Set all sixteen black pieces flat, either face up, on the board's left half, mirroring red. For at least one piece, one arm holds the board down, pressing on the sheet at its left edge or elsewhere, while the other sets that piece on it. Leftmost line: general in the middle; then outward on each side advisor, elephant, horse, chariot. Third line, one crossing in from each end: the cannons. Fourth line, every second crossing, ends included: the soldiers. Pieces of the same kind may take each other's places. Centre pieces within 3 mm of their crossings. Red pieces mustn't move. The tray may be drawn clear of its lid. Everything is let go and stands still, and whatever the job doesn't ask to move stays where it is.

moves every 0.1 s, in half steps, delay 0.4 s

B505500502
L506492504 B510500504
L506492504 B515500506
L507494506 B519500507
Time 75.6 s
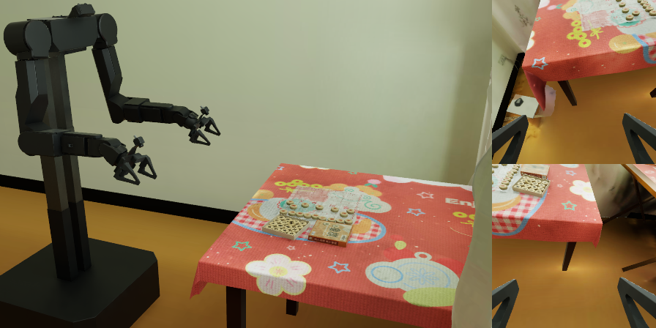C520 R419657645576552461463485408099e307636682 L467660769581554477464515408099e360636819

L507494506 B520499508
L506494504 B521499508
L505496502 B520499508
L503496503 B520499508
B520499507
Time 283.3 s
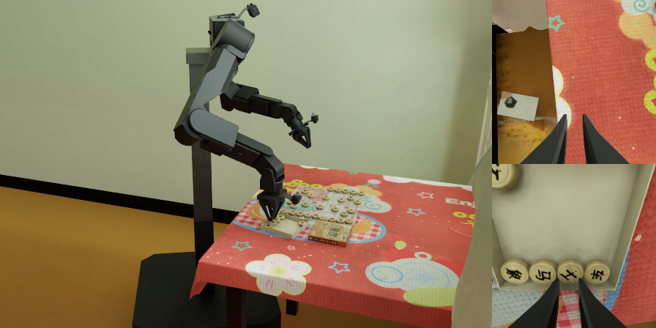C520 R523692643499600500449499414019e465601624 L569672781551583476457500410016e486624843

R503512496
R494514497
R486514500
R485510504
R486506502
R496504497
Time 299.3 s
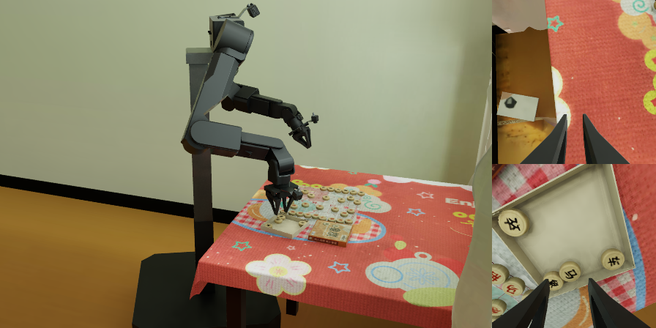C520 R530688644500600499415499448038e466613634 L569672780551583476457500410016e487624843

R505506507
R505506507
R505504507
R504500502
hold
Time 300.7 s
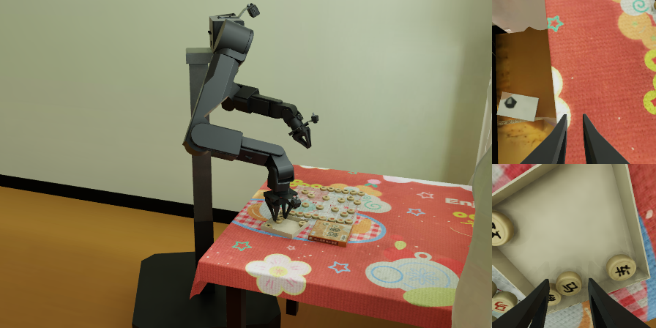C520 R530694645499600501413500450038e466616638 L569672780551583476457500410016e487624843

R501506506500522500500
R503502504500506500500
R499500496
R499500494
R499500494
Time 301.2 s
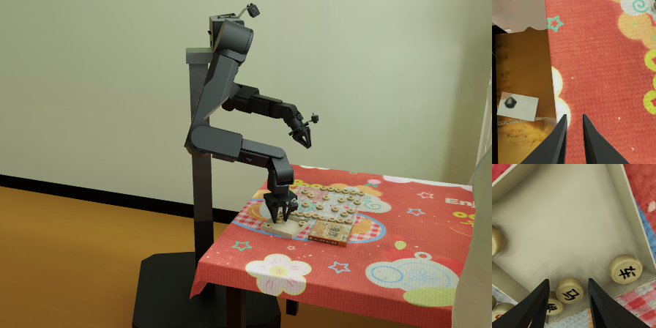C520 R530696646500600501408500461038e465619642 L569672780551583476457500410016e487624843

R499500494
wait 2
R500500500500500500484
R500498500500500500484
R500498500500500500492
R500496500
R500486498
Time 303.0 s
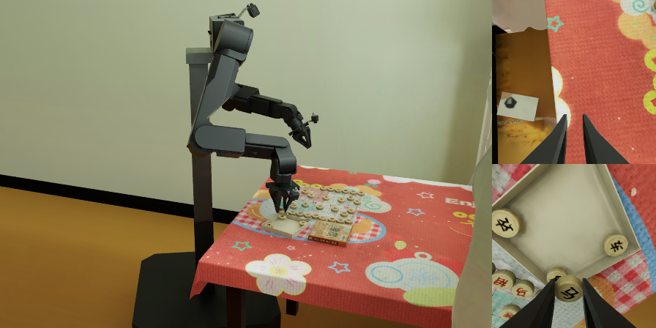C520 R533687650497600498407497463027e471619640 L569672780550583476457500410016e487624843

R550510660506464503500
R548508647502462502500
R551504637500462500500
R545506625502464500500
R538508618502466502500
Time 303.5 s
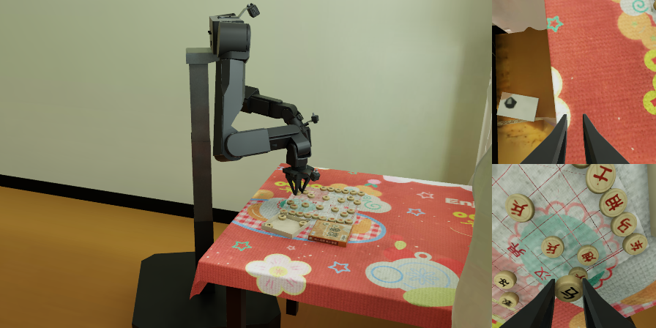C520 R550685685501600500419500441027e494628651 L569672780550583475457500410016e487624843

R529518592499472504500e547510574
R526526578500476502500e525514574
R501546553501486506500
R499550520499492504500
R497540506
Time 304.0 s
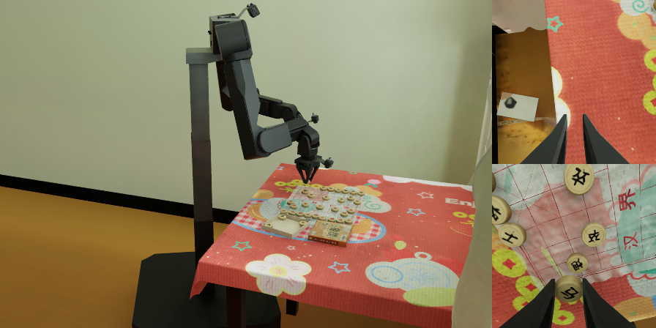C520 R562686714501600500440501420027e516630665 L569672780550583475457500410016e487624843

R491530505
R487520510e477512521
R483514510e478512517
R479512507
R483508508
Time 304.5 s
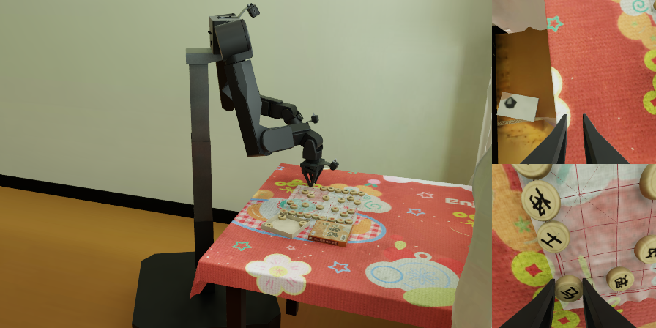C520 R567693722502600499449500414027e518632675 L569672780550583475457500410016e487624843

R485506508
R485506506
R487506506
R491504505
R498500504
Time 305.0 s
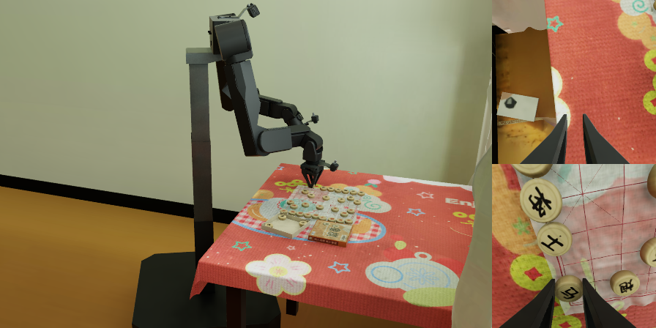C520 R567694723502600499449500414027e516633677 L569672780550583475457500410016e487624843

hold
hold
hold
R498500502
R497500506502500502500
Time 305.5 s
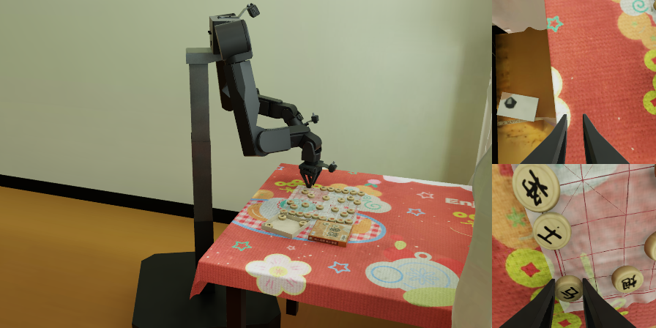C520 R565695724500600500449500414027e516633678 L569672780550583475457500410016e487624843

R497500506
hold
hold
hold
R502500500
R504500501500498498500
R504500499
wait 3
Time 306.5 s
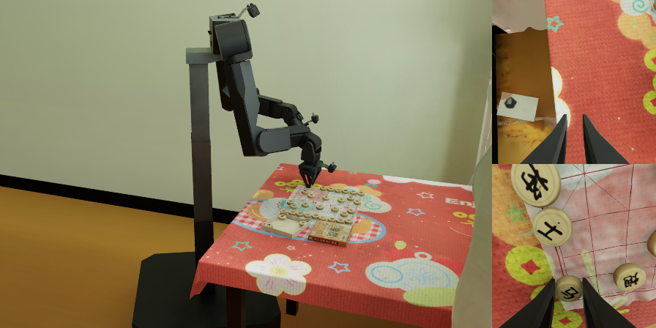C520 R565695724499600501449500414027e516633678 L569672780550583475457500410016e487624843

hold
R502500496498500498500
R505500495
R504500497
R502500496
R502500496
R502500496
R502500496
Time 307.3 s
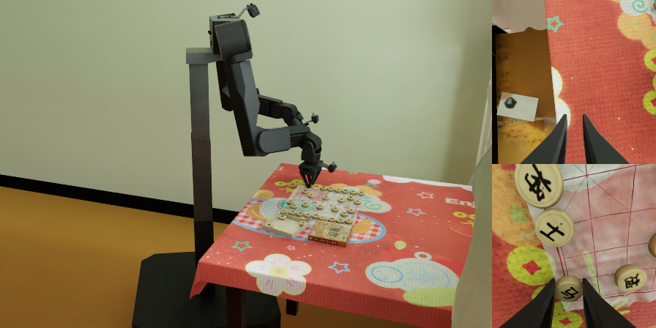C520 R565695724500600501450501414027e516633678 L569672780550583475457500410016e487624843

hold
R502500498498500500515
R502500498498500500515
R500502500500500500511
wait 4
R500492500
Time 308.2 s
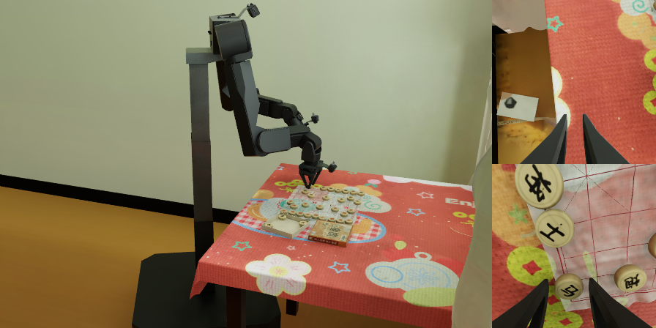C520 R565695724500600501450501414040e516633678 L569672780550583475457500410016e487624843

R500484500
R499472504
R504462502
R501452480501496494500
R493450459501494494500e495488443
R474466422499484494500e469484411
R451488409500476498500
R433502391500464502491
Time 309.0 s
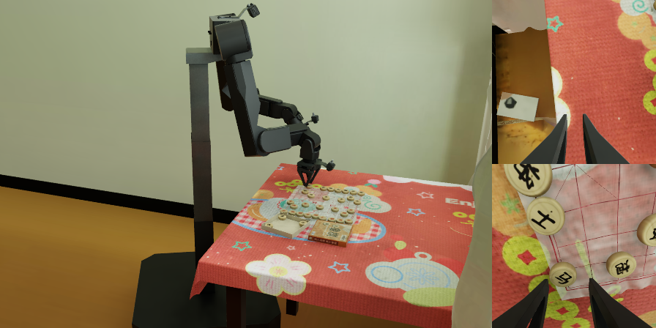C520 R563692724497600501448499415040e516632674 L569672780550583475457500410016e487624843

R439498393502456502491
R451490393500450498486
R451490393500444498492
R441494394500436500491
R437496391498434500500
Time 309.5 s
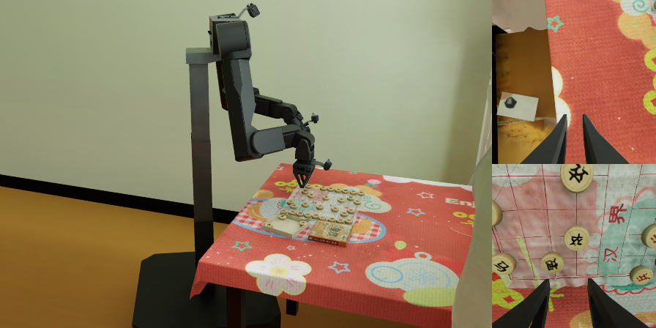C520 R554688701499600500472500404031e508624650 L569672780551583476457500410016e487624843

R441496396496432499500
R444498402498430502500
R445498412498432504500
R445502412495436505500
R450506421493440505500
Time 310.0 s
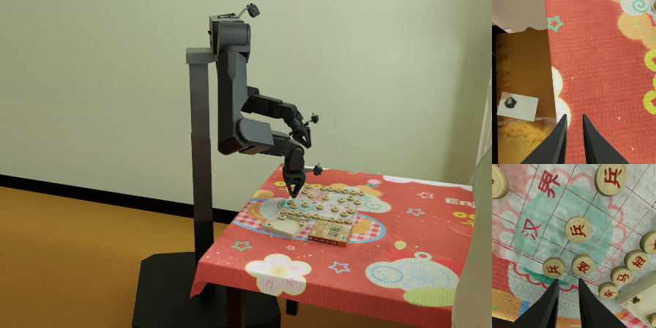C520 R544687678501600501522500403019e499607626 L569672780551583476457500410016e487624843

R456506422493448505500
R465512439496458503500
R475518444496466503500
R486526470498480504500
R500528484496490501500
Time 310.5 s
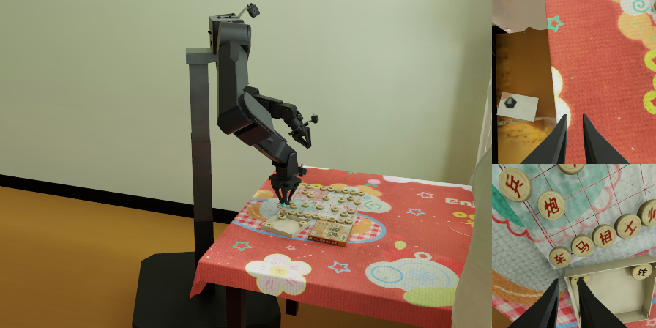C520 R534686660502600502573500431019e502585612 L569672780551583476457500410016e487624843

R512522498
R505518509
R499512510
R499506508
R501504508
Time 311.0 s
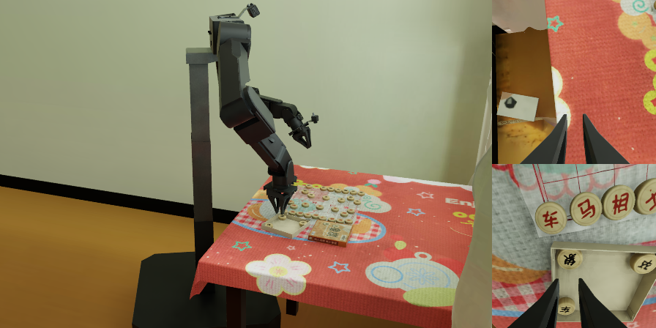C520 R531690650500600499586499449019e503581610 L569672780551583476457500410016e487624843

R499504508
R499504508
R499502508
R499502508
R499500504
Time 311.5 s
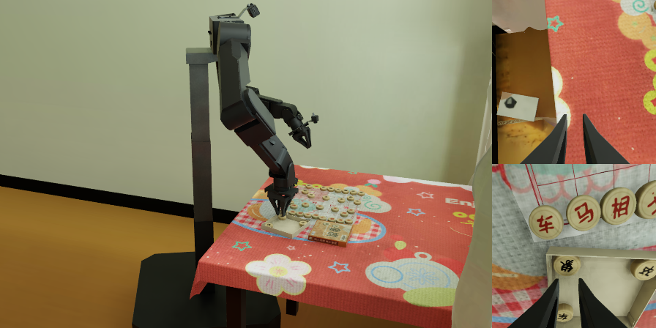C520 R531692650500600499586499448019e504583611 L569672780551583476457500410016e487624843

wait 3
R503502508500492500500
R508504513500484500500
R508510513502490500500
R504514502
R497514492
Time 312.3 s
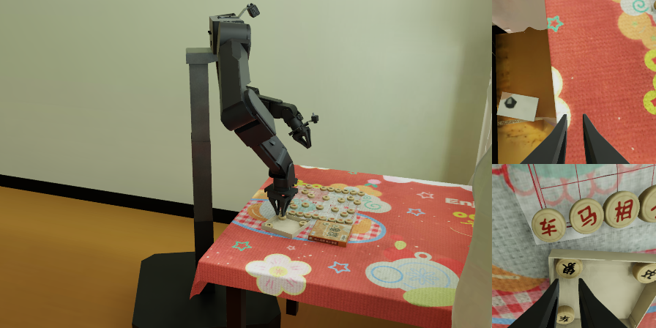C520 R531692651500600499587500450019e504583611 L569672780551583476457500410016e487624843

R495512491
R499508494
R499506494
R496506483
R493506475
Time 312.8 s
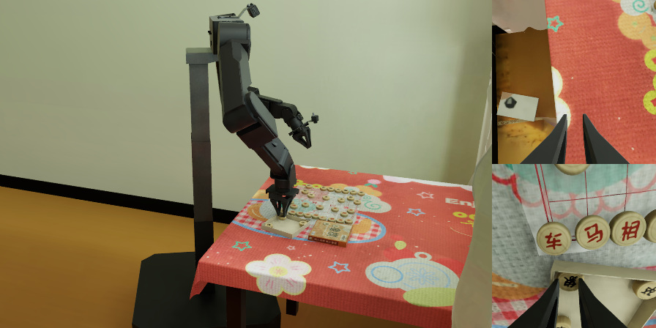C520 R532694653500600500590500455019e505585613 L569672780551583476457500410016e487624843

R490506466
R487506458
R488506454494502501500
R485508446492502501500
R479508441492502503500
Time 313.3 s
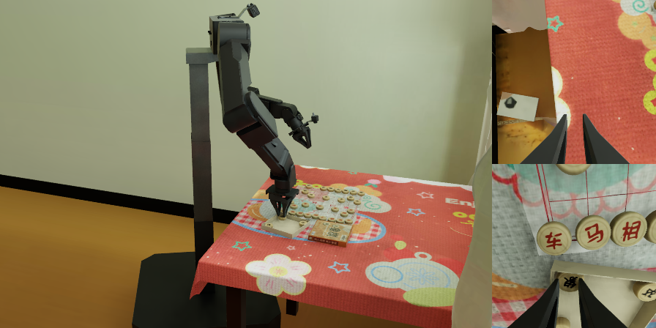C520 R532694653500600503590501456019e505585612 L569672780551583476457500410016e487624843

R476508436489502505500
R475508444489502505500
R475508457491502505500
R479506475491502505500
R482504486491502505500
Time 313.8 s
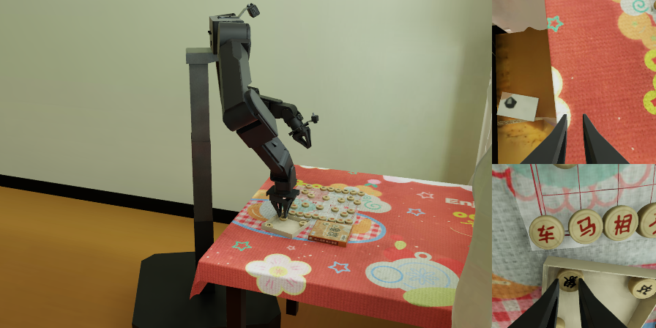C520 R533694651503600505590500457019e505583612 L569672780551583476457500410016e487624843

R483502494495502505500
R485498504
R489492505
R495486505
R495482505500500502517
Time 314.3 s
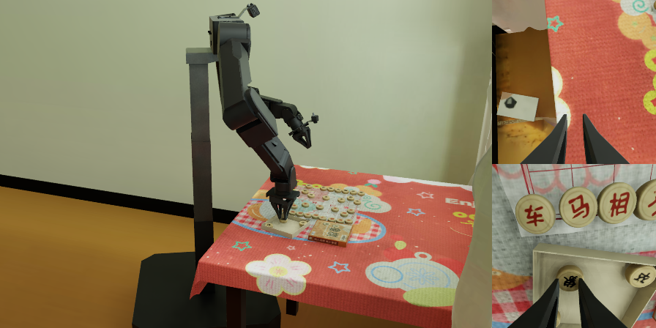C520 R533694648502600501590499456019e505582611 L569672780551583476457500410016e487624843

R496482503500500500517
R496492498498502500511
R497502492
R495504495
R495500493
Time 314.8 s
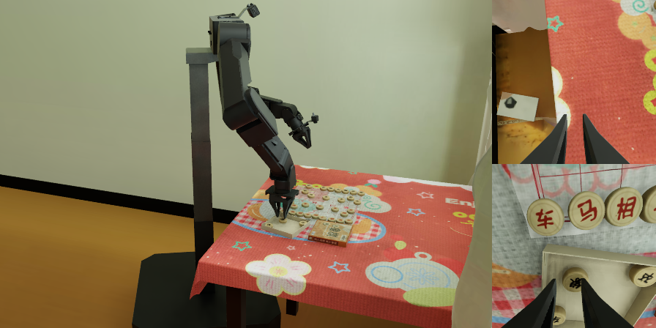C520 R532693649500600500590500456029e505582611 L569672780551583476457500410016e487624843

R495500495
R495500495
R495500495
R495500495
R495500495
R495500495
R494502497
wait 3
R504502499
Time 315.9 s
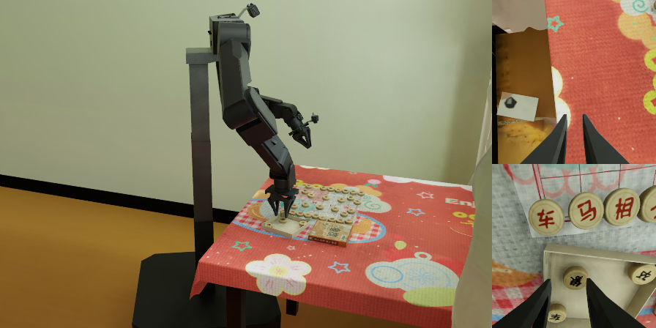C520 R532692649500600500590499456035e505582611 L569672780551583476457500410016e487624843

R511502495
R515502494
R515504492
R515502496
R516500500
R516500502
R518500502
